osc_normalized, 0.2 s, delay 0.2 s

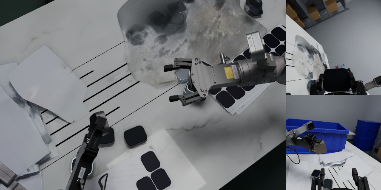R 409 -153 254, 36 93 -3, 93 -35 12, 61. L 407 33 232, 70 -71 5, -31 -24 92, 58. Camera 155 65 864, 38 -21 -90, -49 -87 0

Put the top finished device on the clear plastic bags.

[0.028, -0.118, -0.065, -0.113, 0.134, -0.152, -0.76, 0.034, 0.114, -0.114, 0.228, 0.018, 0.059, 0.53]
